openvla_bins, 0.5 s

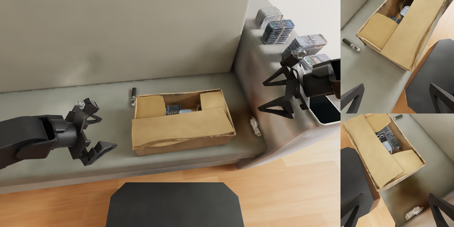R 278 -53 442, -59 15 79, 42 -78 46, 99. L -188 55 436, 51 6 86, 60 69 -40, 99. Base. Camera 644, 0 -51 -86

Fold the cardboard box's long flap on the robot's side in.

done
